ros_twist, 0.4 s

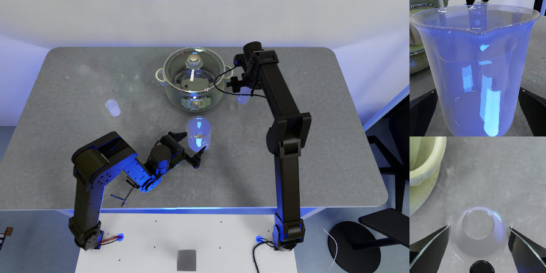R 545 -211 105, 35 5 -94, 17 -99 1, 59. L 340 -17 47, 71 -67 -22, -68 -73 -1, 85. Camera -90 -47 859, 48 -1 -87, 1 -100 1

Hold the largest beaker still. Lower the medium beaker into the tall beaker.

right_twist: {linear: {x: -0.099, y: 0.101, z: 0.093}, angular: {x: 0.01, y: -0.01, z: 0.23}}
right_gripper: {position: 0.049}
left_twist: {linear: {x: 0.002, y: 0.000, z: 0.005}, angular: {x: -0.02, y: -0.01, z: 0.00}}
left_gripper: {position: 0.077}
